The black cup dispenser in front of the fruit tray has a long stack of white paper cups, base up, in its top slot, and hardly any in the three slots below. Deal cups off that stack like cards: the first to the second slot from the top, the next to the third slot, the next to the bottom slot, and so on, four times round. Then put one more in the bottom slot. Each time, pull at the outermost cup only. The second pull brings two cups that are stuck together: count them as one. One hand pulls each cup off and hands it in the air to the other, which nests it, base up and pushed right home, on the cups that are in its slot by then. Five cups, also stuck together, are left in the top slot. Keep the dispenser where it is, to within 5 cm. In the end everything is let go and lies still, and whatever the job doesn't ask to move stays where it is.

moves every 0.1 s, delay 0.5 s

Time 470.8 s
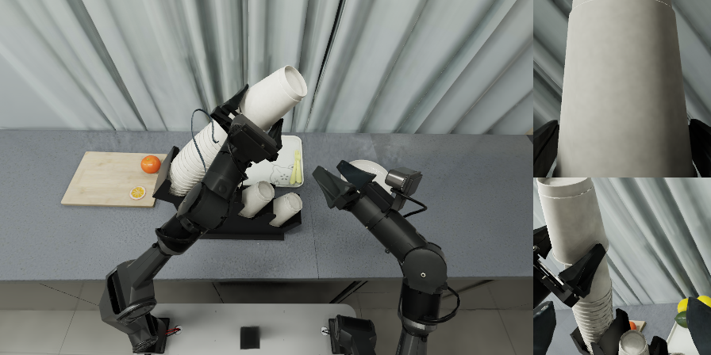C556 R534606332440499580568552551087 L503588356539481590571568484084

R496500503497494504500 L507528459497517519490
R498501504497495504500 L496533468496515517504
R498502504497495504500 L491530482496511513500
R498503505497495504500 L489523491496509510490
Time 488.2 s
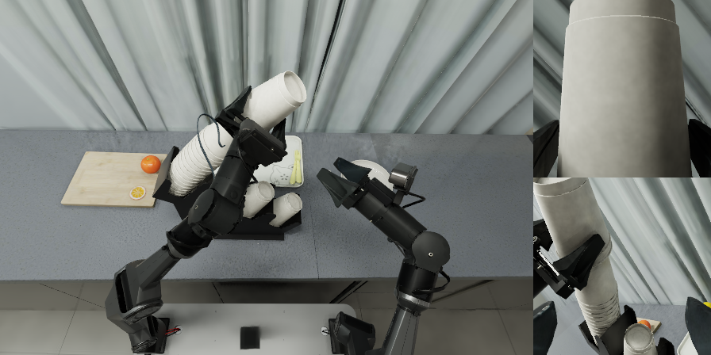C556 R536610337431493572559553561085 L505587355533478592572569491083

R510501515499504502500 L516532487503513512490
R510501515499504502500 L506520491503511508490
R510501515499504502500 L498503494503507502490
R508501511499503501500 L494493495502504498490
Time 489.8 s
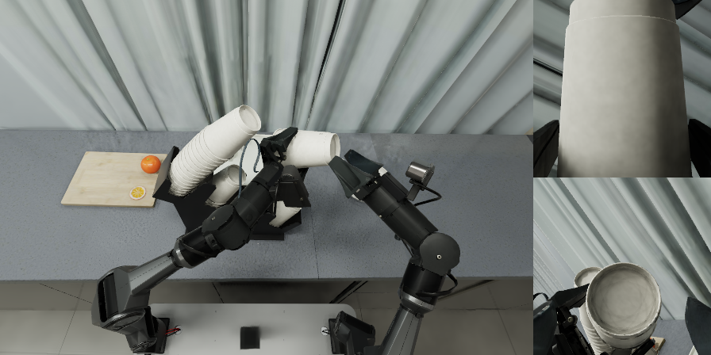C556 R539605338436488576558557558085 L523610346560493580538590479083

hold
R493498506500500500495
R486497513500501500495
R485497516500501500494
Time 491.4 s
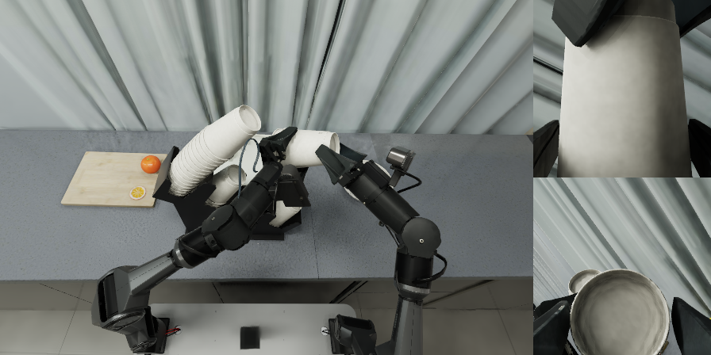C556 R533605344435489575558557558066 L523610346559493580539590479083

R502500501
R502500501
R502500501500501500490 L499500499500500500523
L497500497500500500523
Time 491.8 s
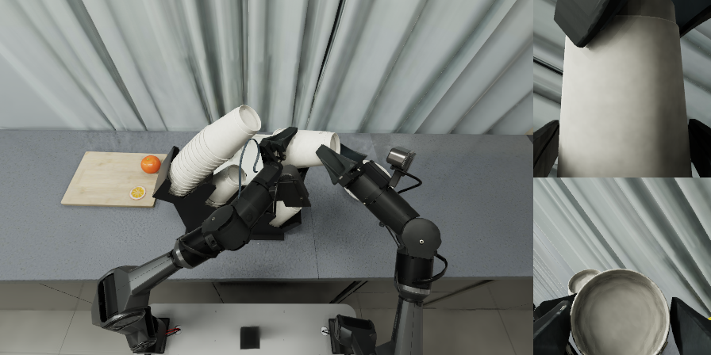C556 R533605344435489576558557558064 L523610345559493580539590479083

R499500501 L489502486500500500515
R495501498500497499490 L482505475
R489510504497494495490 L472512470497496497500
R484518510495492490490 L463517472495493495500
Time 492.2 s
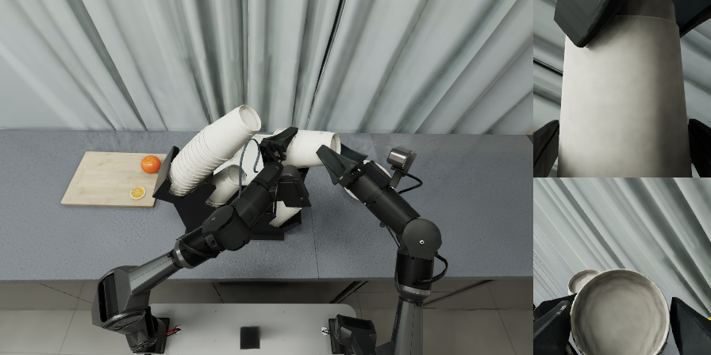C556 R533605344436490576559557557064 L523610345560493580539590479086

R479534518493490484490 L450522483493487490500
R475546522492488479490 L440524492492484487500
R475554522492487477490 L435520506491480484500
R476557520492486476490 L432516516492478483500
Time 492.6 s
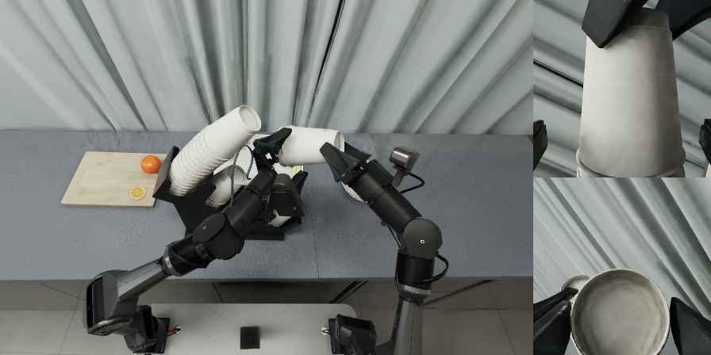C556 R535605345438490578560557556063 L519608339561491579539590480104

R478555513493487477490 L441511522493479485500
R480552508493487479490 L450509524494480488500
R483539501496490484490 L470509520496484494500
R485528496498492489490 L484512515497487498500
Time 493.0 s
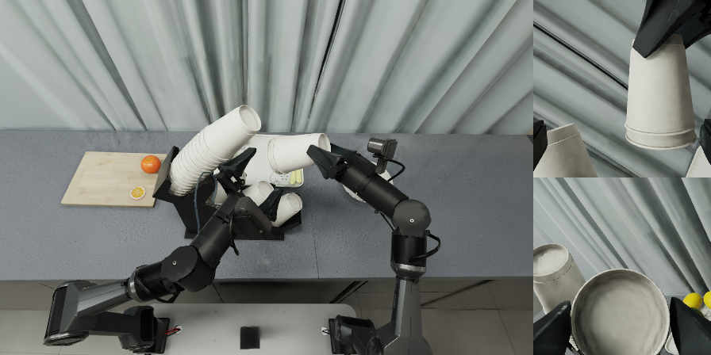C556 R530618353431508572564553555063 L502611331552488584553582479104

R490511492501494494490 L496513511498491502500
R493502490501496497490 L500513510499493504500
R495497490502497499490 L502513509499493505500
R495496490502497500490 L502513508499494505500
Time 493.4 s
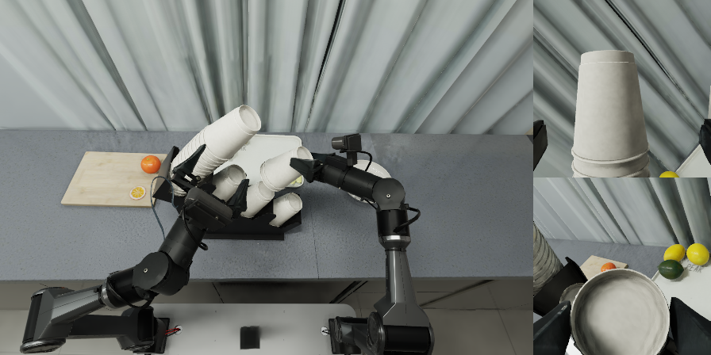C556 R524638361427534560568545558063 L483609336535486593572568484104

R495495490502497500490 L503513508499494505500
R495495490501497500490 L503513508499494505500
R496494490 L504512507499495505500
R497494492 L505510505500496504500
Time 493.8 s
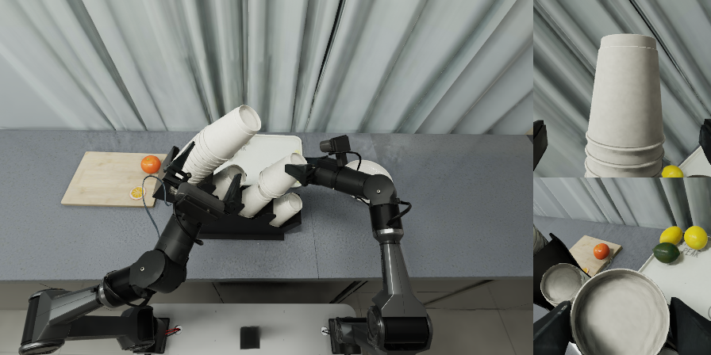C556 R522644362428541556569541559063 L479608337530486594575565486104

R498495494 L503506503
R499496497 L500502501
R500497499 L499500500
hold
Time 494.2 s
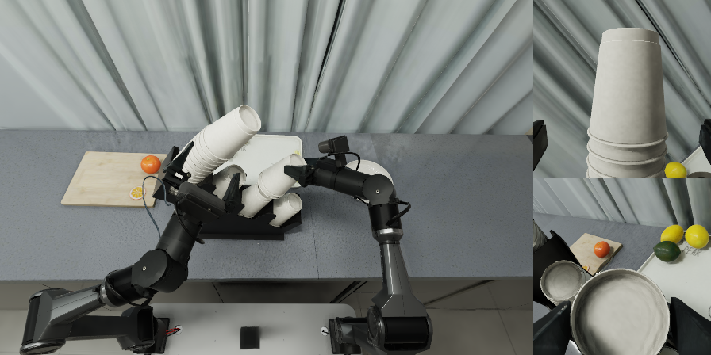C556 R522645361427541555569540560063 L479610338528486595574566488104

hold
hold
hold
R493508501501501501490 L502497512
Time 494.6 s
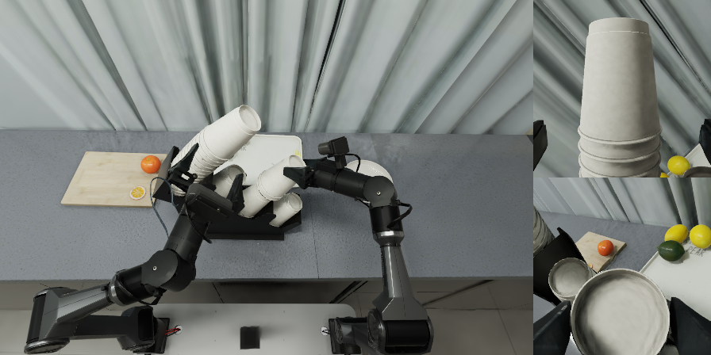C556 R521644360427541554568540562063 L480612339526487596573568490104

R486517503 L505496524
R479530504 L511493536
R476539505 L516492541500503499500
R478544504 L514493533500504499500
R480545503 L511493523500504499500
R484536503 L507493511500503498500
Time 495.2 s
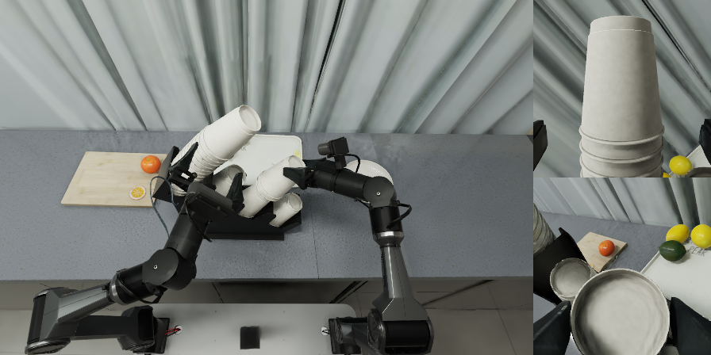C556 R520644359426540554567541562063 L480612342524487596573568491104

R487527502 L503491504500503497500
R490519501 L501492499500503497500
R492517500 L499492497500503497500
R494513499 L499492496500502497500
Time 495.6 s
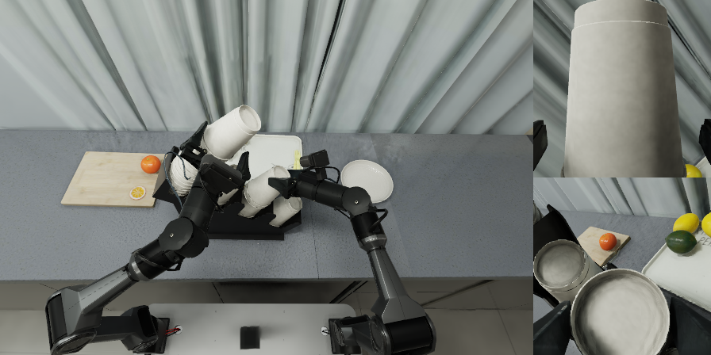C556 R511657360426540554567542562063 L484612355523487596572569492104

R496511499 L499492496500502497500
R498509498 L499492496500502497500
R498508498 L499494497500502498500
R498508498 L499495497
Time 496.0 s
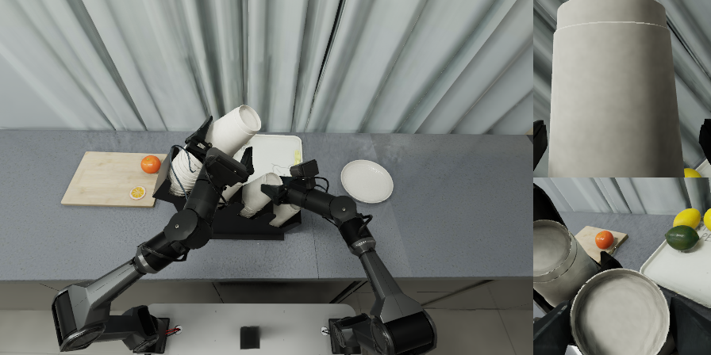C556 R507664360426538556567541562063 L485612358524488596572569491104

R498508498 L499496498
R499507499 L498496498
R499505499 L497497499
R499503499 L498498499
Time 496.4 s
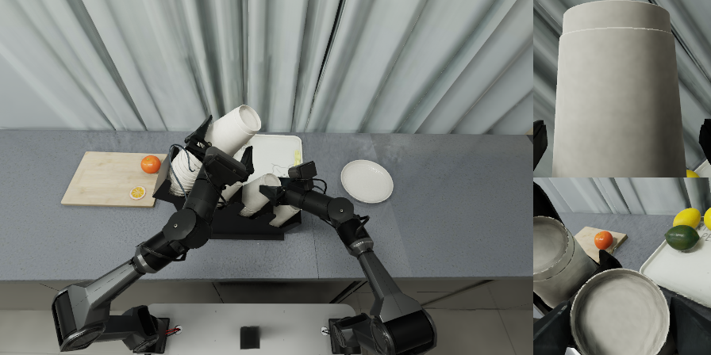C556 R506665360426537556568541561063 L485611358525488596572568490104

R499502499
R500502499
hold
hold
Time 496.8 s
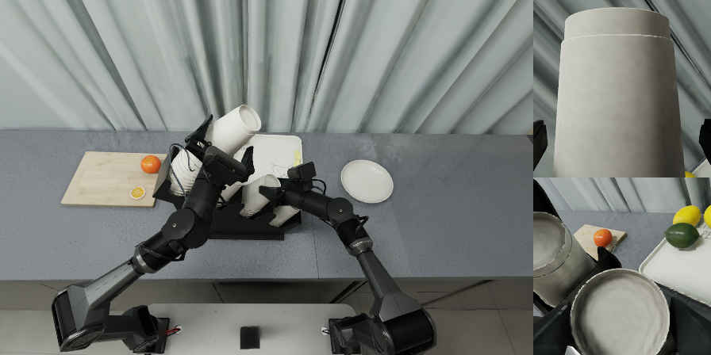C556 R506666360426538556568541561063 L485610358526488596573568489104

R500501499500499500530 L500500500500500500470
R500501499500500500530 L500500500500500500470
R500501499500500500519 L500500500500500500482
L500500500500500500493
L500501500500500500493
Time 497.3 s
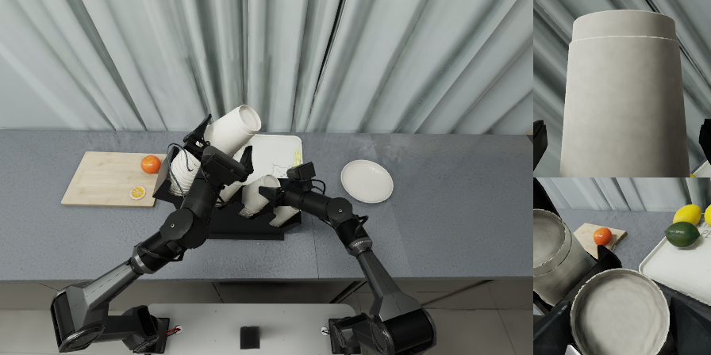C556 R506667360426539556568540562063 L485610357526487596573568490104

L500500500500500500493
hold
R509489497
R517480495
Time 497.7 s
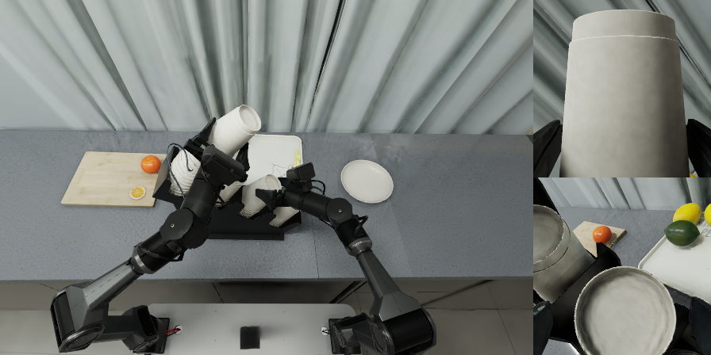C556 R506667360427539555568539562091 L485610357526487596573568490081

R532460496503503504500 L504495500
R541442498507506507500 L508490500
R545430495510508509500 L519478500
R545425492511508511500 L528470500
R541424485511508512500 L531468500499499501490
R538423480511508514500 L532470500
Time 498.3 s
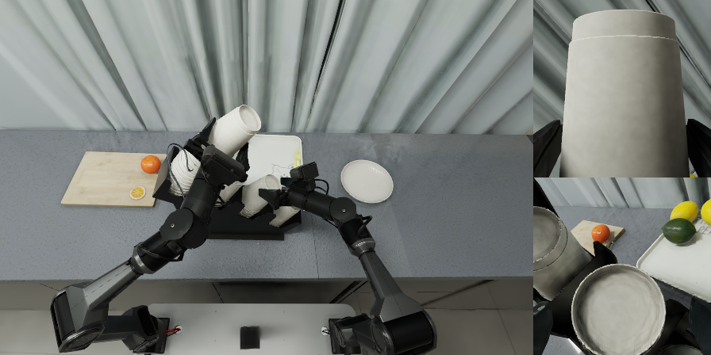C556 R509666360427540555568540561091 L485609357526487596573568490081

R533423475510508515500 L526475500499500501504
R530423471510507516500 L521479500
R525427468510507516500 L526487495501507504500
R521430467509506516500 L532492488502512507500
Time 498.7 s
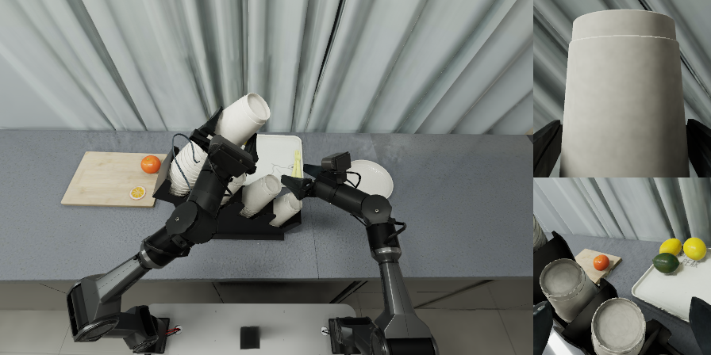C556 R524645358428528564569539560091 L491600357525485596574566490081

R513444475507505514500 L546503481503520510500
R507456484505504513500 L555510476504526512500
R504473496502503510500 L557522475505528512500
R506484506501503508500 L553528474505529511500
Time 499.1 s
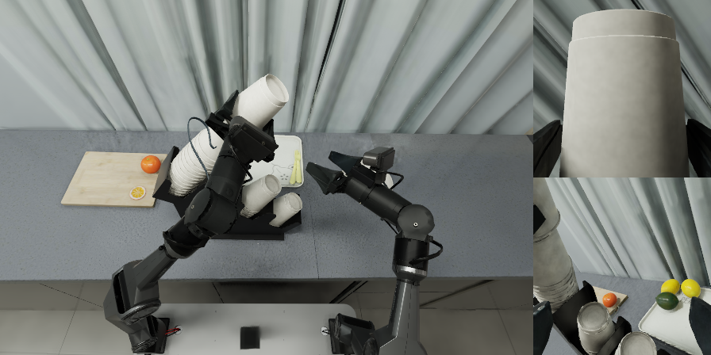C556 R535621349432511572569541559091 L498591358524487596574566491080

R508490512500503507500 L537523478504523507500
R509492514500504506500 L524514483503518503500
R510492514500504506500 L510500487502512499500
R511493514500504506500 L502490489503508496500
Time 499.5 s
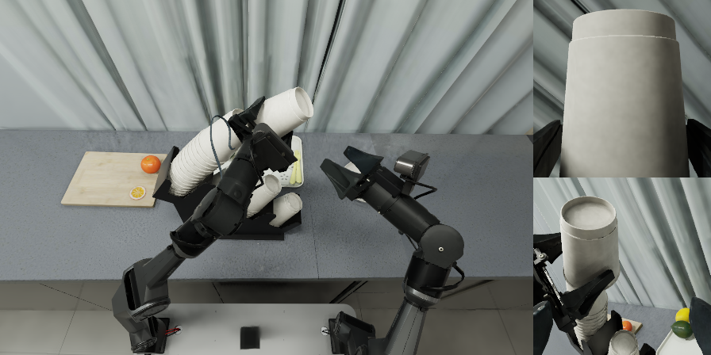C556 R537604338434498575567542561091 L512596353542492590562575478080

R511493514500504506500 L499485490503505495500
R511494514500504505500 L499484490503504494500
R510494512500504505500 L499484491502504495500
R507496508500502503500 L499484491502504495500
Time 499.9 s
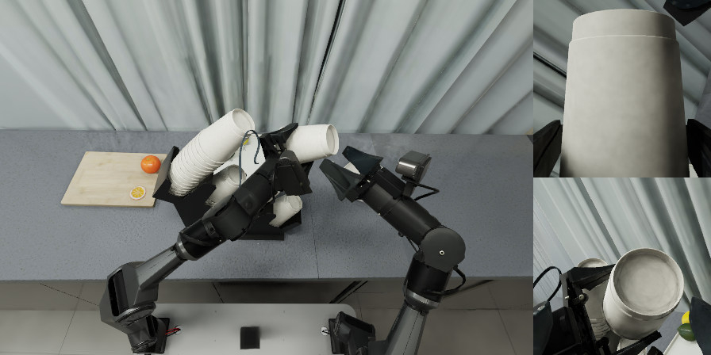C556 R536603336433497574566543561091 L525610348562499579545583466080

R504498506 L499486492502503495500
R502500504 L499489494502502496500
L500494497501502497500
hold
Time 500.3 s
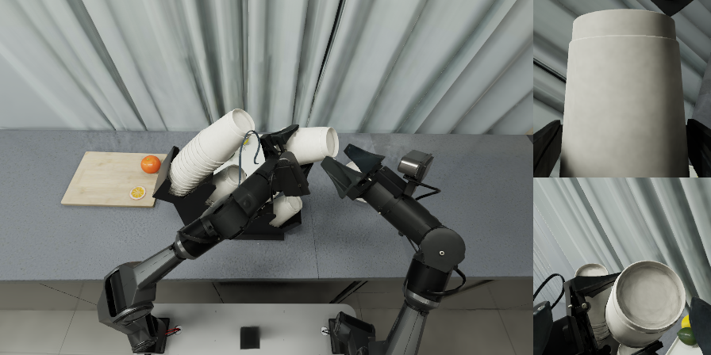C556 R536601337435495576567544560091 L524610348563499578544583465080

L501502500
L501504501
L501504501
L500503501
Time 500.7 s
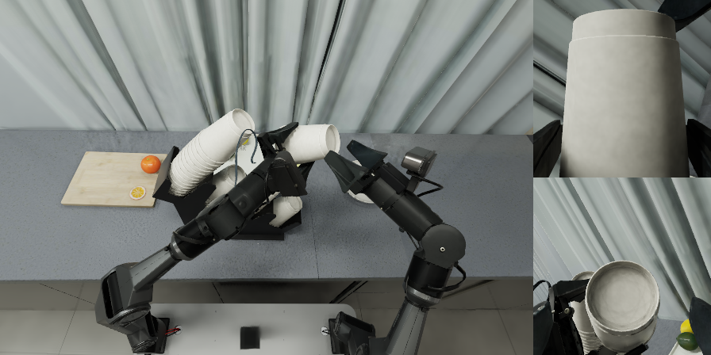C556 R538601339436494577566545559091 L524606346565495576546582465080

hold
hold
hold
hold
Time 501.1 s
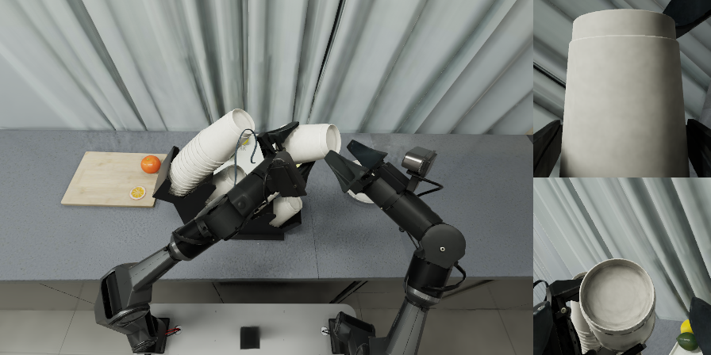C556 R538601339436494577566546559091 L524606346566494575547581466080

hold
hold
hold
hold
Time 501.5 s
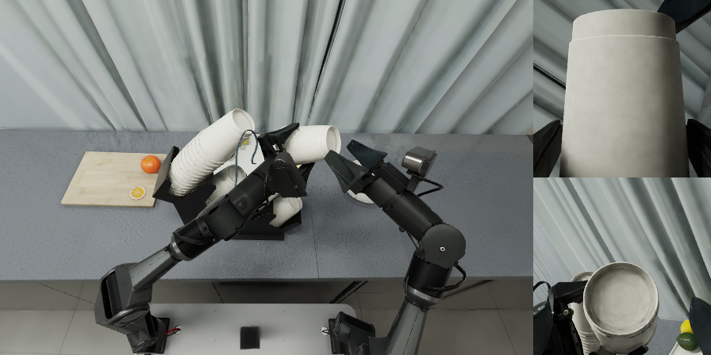C556 R538601339436494577566546559091 L524607346566495575546582465080

R493500506501501500495
R485499512501502500495
R485499515501502500493
R489501517500503500493
R495501512500503500493
R499501508500502500493
R500499500501502499493
R500499498501501499493 L500500500500500501490
R500498498501501499493 L500499500500500500504
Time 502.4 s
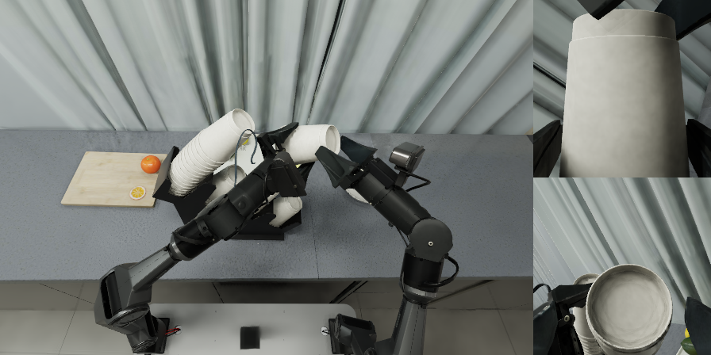C556 R533600342435493576566545560083 L524606346566495575547581465080

R501499498501501499493
R502499499501502499493
R502500500500502499493
R502500500500502499493
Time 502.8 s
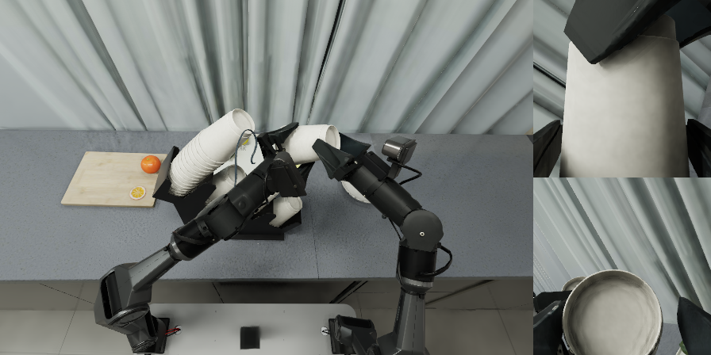C556 R532601346436493577566546559073 L524607346566495575546581465080

R502500500500501499495
R502500500501501500495
R502500500501501500506
R501500501501501499490 L498499499500499500524
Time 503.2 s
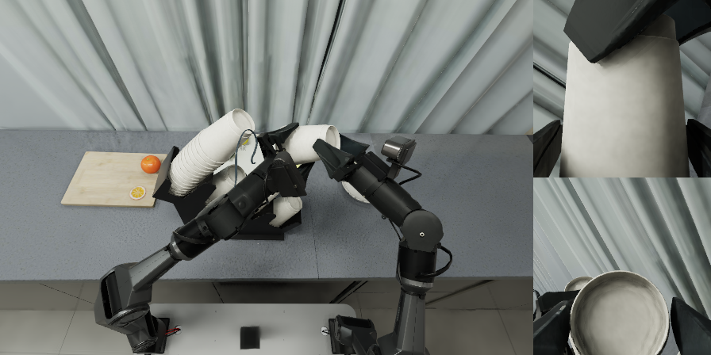C556 R532601345436493576566546560064 L524607346566495575546581465080

L497500498500499500524
L490502489499499501515
R498501499 L484504479
R500506500497498500490 L473509472498497500500
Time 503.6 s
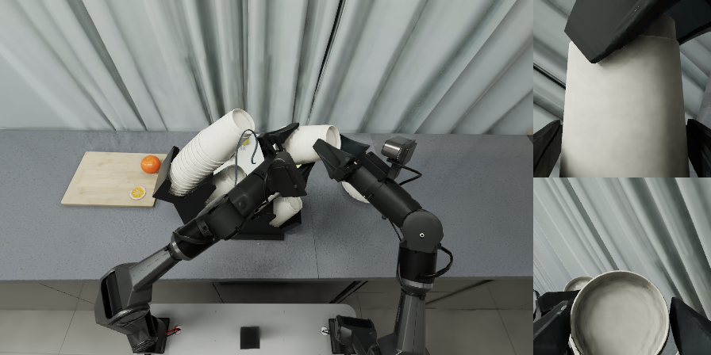C556 R532601345436493577566546559063 L524607346566495575546581465080

R502510501496499499490 L464513470497494499500
R508526505493499496490 L452519477495489496500
R512540508491498494490 L444523486494485495500
R515556511489498492490 L439526498493481494500
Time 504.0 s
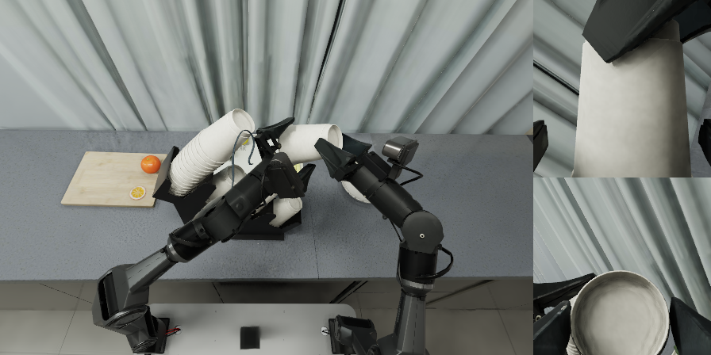C556 R533601345438493578568544558063 L522605344565494575547581466103

R515564510489497491490 L437527507493478494500
R512568510488495492490 L441525516494478495500
R509569510488494492490 L446524522495477496500
R504569511488492494490 L462521522496480499500
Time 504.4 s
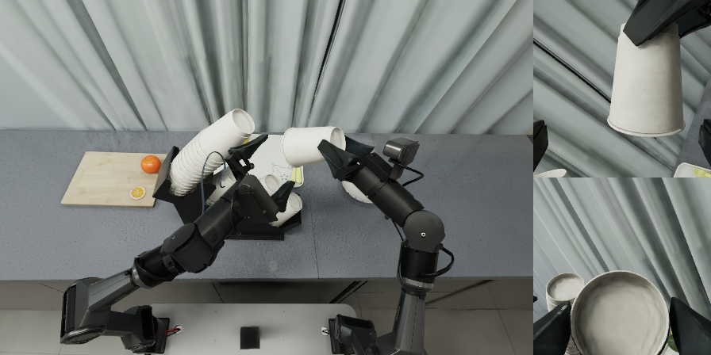C556 R536606348439499580571545555063 L508605333561493579553578466103

R502570513487491495490 L475520520496483501500
R497567513487490496490 L489518515498488504500
R491562510487489497490 L498516511499492506500
R485546504490489499490 L503515509500493507500
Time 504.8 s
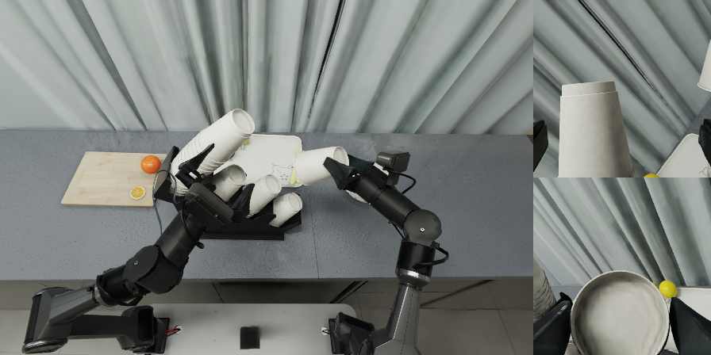C556 R544628353441516579576545547063 L486608333544492590568567472103

R481533500493490500490 L504515509500494507500
R483515496497492502490 L505515509500494507500
R486504493499493502490 L506515508500495507500
R488498491499493503490 L506513507500496506500
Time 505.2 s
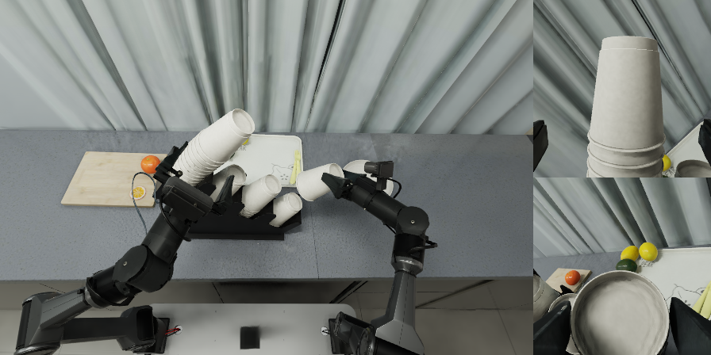C556 R548652359440532573577546544063 L476609338532494594576562478103

R488496491499494503490 L505510506500497505500
R488495491499494503490 L503506504500498503500
R488495491499494504490 L501502502
R489495492500495503490
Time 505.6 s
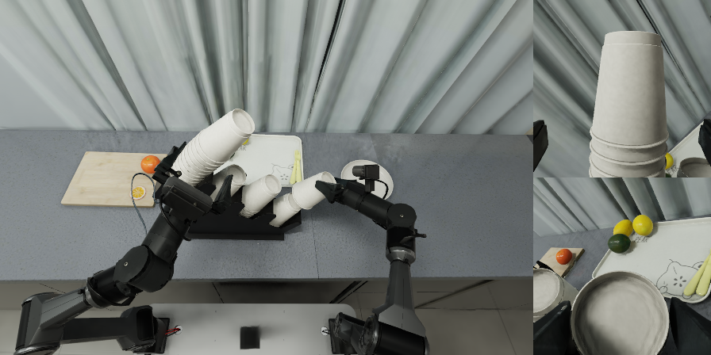C556 R546664361438539568577547543063 L475610338530494595576562480103

R491496494500496503490
R494496496500497502490
R497497497
R499498498
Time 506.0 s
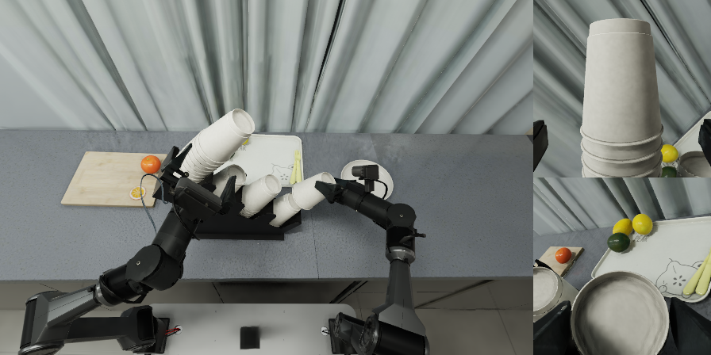C556 R546664361437539567577547544063 L477613340528495596573566482103

hold
hold
hold
R493508501 L502498511
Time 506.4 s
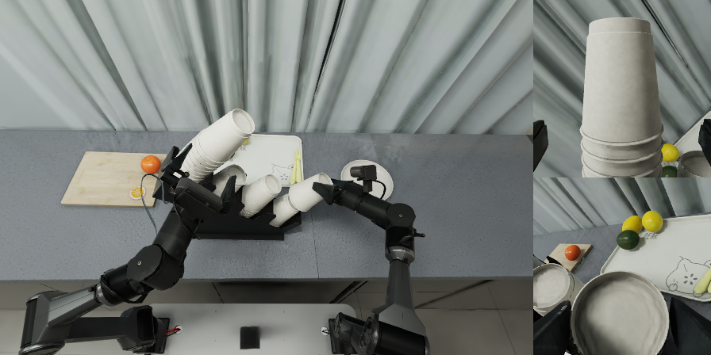C556 R543664360434538565574549546063 L477613340527495596573566482103

R485516501501501501490 L506497523
R478529502 L512496535
R474537503 L517496540
R476543504 L516496532500504499500
R478545503 L512495522500504498500
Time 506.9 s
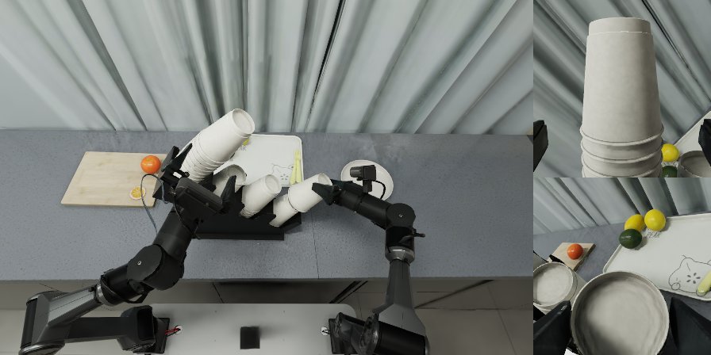C556 R543664359433538564573550547063 L477613340527495596573566483103

R481537502 L508493510501504497500
R484530502 L504491503501503497500
R487521500 L502491498501503497500
R489516498 L500491496501503497500
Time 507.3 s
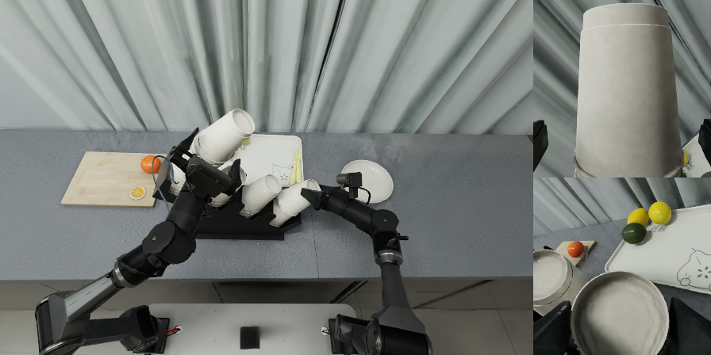C556 R535673360433536564572551547063 L479614353524496597573567485103

R492511498500497498490 L500491495501503497500
R495507498500497498490 L500491495500503497500
R496506498500497498490 L500492494500503497500
R497505497500497498490 L499493495500502497500
